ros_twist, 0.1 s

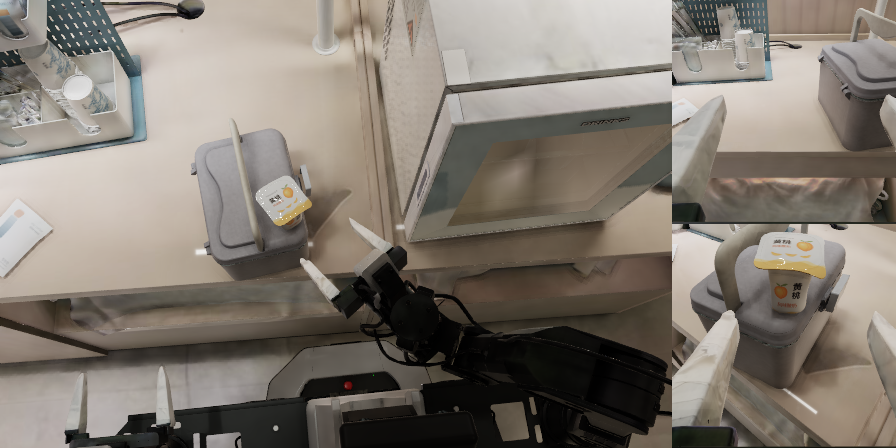R 281 33 218, 79 58 -20, 59 -81 1, 78. L 119 328 233, 100 -2 2, -2 -100 -1, 98. Camera 41 51 1018, 32 -3 -95, -10 -99 0

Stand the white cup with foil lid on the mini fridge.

right_twist: {linear: {x: 0.000, y: 0.000, z: 0.000}, angular: {x: 0.00, y: 0.00, z: 0.00}}
right_gripper: {position: 0.077}
left_twist: {linear: {x: 0.000, y: 0.000, z: 0.000}, angular: {x: 0.00, y: 0.00, z: 0.00}}
left_gripper: {position: 0.098}
